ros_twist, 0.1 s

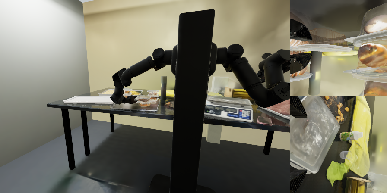R 269 -440 287, 75 33 -57, 38 -92 -3, 105. L 371 537 53, 94 -33 -13, 12 -4 99, 27. Camera -950 10 391, 93 32 -21, 32 -95 1

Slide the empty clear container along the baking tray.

right_twist: {linear: {x: 0.000, y: 0.000, z: 0.000}, angular: {x: 0.00, y: 0.00, z: 0.00}}
right_gripper: {position: 0.105}
left_twist: {linear: {x: -0.008, y: -0.004, z: -0.001}, angular: {x: 0.00, y: 0.00, z: 0.00}}
left_gripper: {position: 0.022}
